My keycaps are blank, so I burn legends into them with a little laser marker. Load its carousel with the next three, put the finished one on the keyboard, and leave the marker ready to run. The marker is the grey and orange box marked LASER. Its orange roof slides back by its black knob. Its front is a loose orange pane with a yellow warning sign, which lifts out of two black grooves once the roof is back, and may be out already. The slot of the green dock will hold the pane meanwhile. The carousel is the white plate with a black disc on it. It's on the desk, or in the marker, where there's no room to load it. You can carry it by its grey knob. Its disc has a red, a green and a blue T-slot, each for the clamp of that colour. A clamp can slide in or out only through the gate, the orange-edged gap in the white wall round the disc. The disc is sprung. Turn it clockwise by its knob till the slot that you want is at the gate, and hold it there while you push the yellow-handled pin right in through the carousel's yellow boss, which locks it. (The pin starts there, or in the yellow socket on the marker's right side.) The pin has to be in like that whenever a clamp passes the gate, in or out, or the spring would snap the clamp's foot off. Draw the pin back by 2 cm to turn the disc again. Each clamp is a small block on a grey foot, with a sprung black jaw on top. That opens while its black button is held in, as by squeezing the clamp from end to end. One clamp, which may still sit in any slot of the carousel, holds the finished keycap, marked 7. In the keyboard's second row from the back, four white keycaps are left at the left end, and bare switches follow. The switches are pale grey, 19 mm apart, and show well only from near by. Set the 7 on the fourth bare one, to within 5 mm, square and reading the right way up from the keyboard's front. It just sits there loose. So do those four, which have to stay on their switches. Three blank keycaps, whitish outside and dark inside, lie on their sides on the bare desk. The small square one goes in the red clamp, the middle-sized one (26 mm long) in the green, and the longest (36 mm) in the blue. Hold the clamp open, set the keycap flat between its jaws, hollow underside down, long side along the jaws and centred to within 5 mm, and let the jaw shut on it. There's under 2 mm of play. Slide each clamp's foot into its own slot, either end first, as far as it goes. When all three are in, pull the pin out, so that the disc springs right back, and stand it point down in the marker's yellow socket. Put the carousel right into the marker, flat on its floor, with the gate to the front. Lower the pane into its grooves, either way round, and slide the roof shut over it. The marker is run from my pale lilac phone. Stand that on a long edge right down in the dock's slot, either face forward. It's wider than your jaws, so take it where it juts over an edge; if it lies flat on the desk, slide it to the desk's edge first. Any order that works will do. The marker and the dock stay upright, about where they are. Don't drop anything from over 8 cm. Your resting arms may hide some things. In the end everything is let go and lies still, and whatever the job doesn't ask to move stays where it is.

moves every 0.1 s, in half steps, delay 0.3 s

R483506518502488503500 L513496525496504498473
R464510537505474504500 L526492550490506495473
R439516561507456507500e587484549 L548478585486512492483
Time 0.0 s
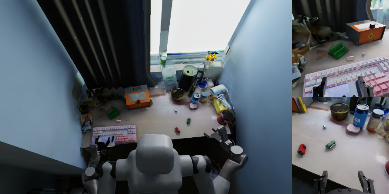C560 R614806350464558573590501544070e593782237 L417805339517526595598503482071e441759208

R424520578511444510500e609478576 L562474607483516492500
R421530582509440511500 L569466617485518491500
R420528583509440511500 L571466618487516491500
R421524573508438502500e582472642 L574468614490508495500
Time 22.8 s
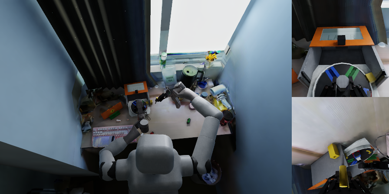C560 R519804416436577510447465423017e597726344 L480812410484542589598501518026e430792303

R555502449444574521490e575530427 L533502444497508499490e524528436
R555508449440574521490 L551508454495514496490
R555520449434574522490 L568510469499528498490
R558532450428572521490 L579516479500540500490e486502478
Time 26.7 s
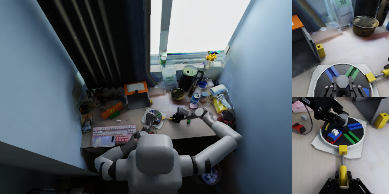C560 R548831384420559507509501600017e625747318 L513821390536543583592500460026e423794292

R485498502
R500500500 L500500500
R500500500
hold
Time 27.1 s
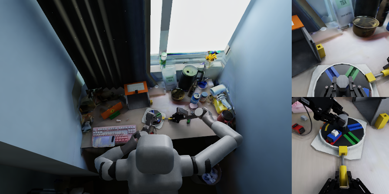C560 R547831385420559507510501600017e625747318 L513821390536543583592500460026e423794292

hold
hold
R494498501
R491498501
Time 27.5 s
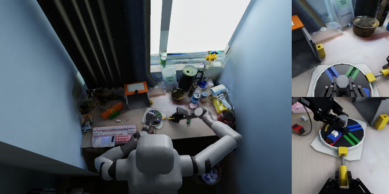C560 R546831385419559507509501600017e625747318 L513821390536543583592500460026e423794292

R491498501
R491498501
R490498499
R488500500
R490500499
R493500500
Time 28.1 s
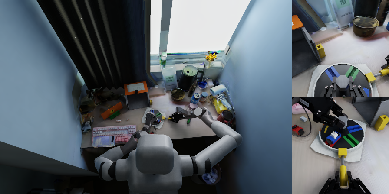C560 R545831385419559507509501600017e625747318 L513821390536543583592500460026e423794292

hold
hold
hold
hold
